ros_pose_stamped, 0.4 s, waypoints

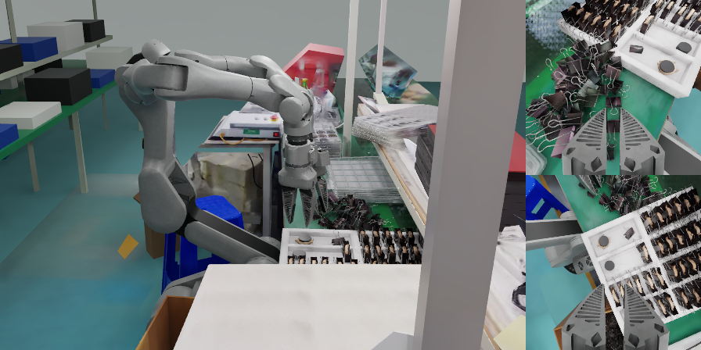R 489 -347 163, 4 8 -100, 93 -37 0, 43. L 551 3 46, 23 -30 -93, -79 -61 0, 27. Camera 527 -1768 816, -9 93 -34, 99 10 0
right_pose: {position: {x: 0.4889, y: -0.3472, z: 0.1633}, orientation: {x: -0.828, y: -0.559, z: -0.038, w: 0.025}}
right_gripper: {position: 0.0433}
left_pose: {position: {x: 0.5510, y: 0.0025, z: 0.0455}, orientation: {x: 0.880, y: -0.434, z: 0.175, w: 0.083}}
left_gripper: {position: 0.0272}

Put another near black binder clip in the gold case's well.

right_pose: {position: {x: 0.4889, y: -0.3473, z: 0.1633}, orientation: {x: -0.829, y: -0.558, z: -0.034, w: 0.023}}
right_gripper: {position: 0.0428}
left_pose: {position: {x: 0.5495, y: 0.0015, z: 0.0386}, orientation: {x: 0.879, y: -0.436, z: 0.173, w: 0.083}}
left_gripper: {position: 0.0000}
